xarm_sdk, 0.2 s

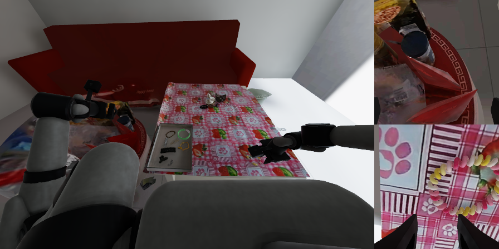R 310 -303 53, -1 1 -100, 99 15 0, 32. L 478 440 221, 75 11 -65, -2 -98 -19, 89. Base. Camera 64 58 544, 70 0 -72, -1 -100 0
right.set_servo_cartesian([310.3, -302.8, 53.0, -179.8, -0.4, 98.5])
right.set_gripper_position(306)
left.set_servo_cartesian([478.5, 440.0, 220.7, -163.8, -47.4, -13.3])
left.set_gripper_position(842)
base.move(0.0, 0.0, 0.0)

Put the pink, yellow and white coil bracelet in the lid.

right.set_servo_cartesian([308.8, -299.3, 40.9, -179.8, -0.4, 98.5])
left.set_servo_cartesian([478.5, 440.0, 220.6, -163.9, -47.4, -13.3])
